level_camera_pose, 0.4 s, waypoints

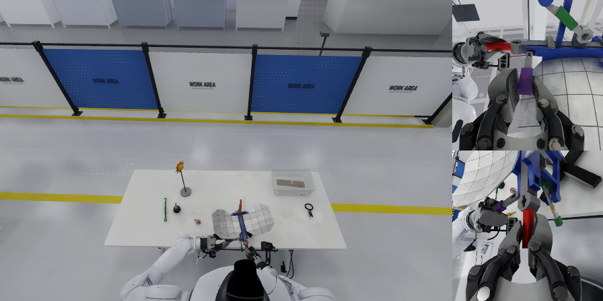R 119 1168 409, -49 33 80, 70 71 14, 17. L 15 1170 456, 100 -2 10, -10 -1 100, 18. Camera 1323, 0 71 70, 100 0 0
R530792352451533580570571514017 L504793364600498510490499600018

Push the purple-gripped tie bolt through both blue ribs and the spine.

R530792352451533581570571513006 L504792365600498510490498600000
